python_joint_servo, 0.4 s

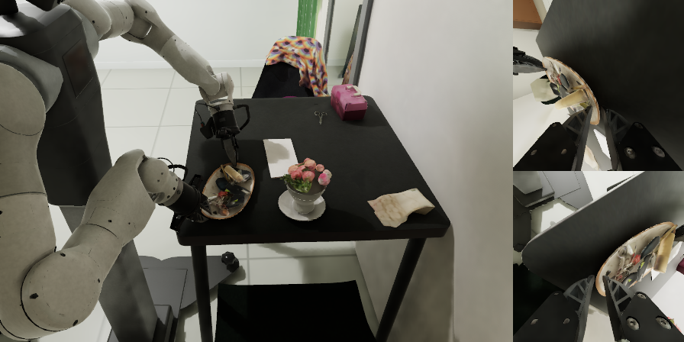R joints -62 -44 11 -129 -70 24 63, 287 -26 21, 46 28 -84, 41 77 48, 17. L joints 46 -16 -8 -94 78 -33 20, 359 201 22, 21 -69 -69, 19 72 -66, 15. Camera 372 -695 721, 4 77 -63, 100 -5 1
right.servo_j([-1.081, -0.759, 0.190, -2.243, -1.220, 0.423, 1.098])
right.gripper.move(0.017)
left.servo_j([0.798, -0.275, -0.148, -1.645, 1.369, -0.573, 0.351])
left.gripper.move(0.015)

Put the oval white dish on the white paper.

right.servo_j([-1.079, -0.765, 0.190, -2.240, -1.218, 0.420, 1.101])
right.gripper.move(0.000)
left.servo_j([0.801, -0.276, -0.148, -1.646, 1.363, -0.566, 0.346])
left.gripper.move(0.000)
